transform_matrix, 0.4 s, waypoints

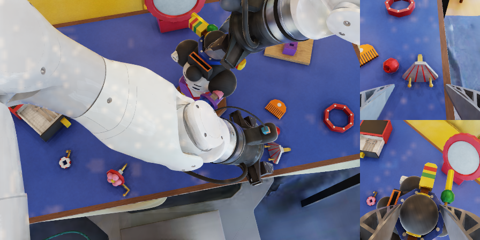R 427 -92 439, 36 44 -82, 78 -63 0, 45. L 263 -178 251, 4 -62 -78, -100 -7 1, 62. Camera 78 31 1036, 34 -5 -94, -15 -99 0
right matrix: 0.513 0.780 0.358 0.427 0.641 -0.625 0.445 -0.092 0.571 0.001 -0.821 0.439; gripper: 0.045
left matrix: 0.060 -0.997 0.041 0.263 -0.783 -0.073 -0.618 -0.178 0.620 0.005 -0.785 0.251; gripper: 0.062

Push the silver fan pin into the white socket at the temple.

right matrix: 0.513 0.781 0.357 0.427 0.642 -0.625 0.444 -0.092 0.570 0.002 -0.821 0.439; gripper: 0.000
left matrix: 0.061 -0.997 0.041 0.264 -0.782 -0.073 -0.619 -0.200 0.620 0.005 -0.785 0.227; gripper: 0.063
